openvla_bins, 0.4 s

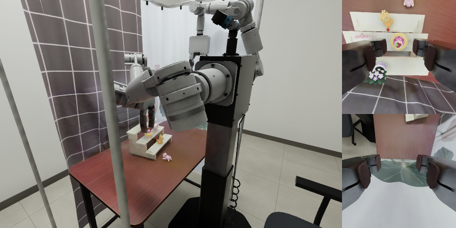R 208 -310 1316, -2 95 31, -80 -20 56, 101. L -156 100 1130, -1 94 34, -40 31 -86, 80. Camera 651, 0 -94 -34

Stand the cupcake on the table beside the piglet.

128 128 128 128 128 128 255 128 139 131 128 129 128 200
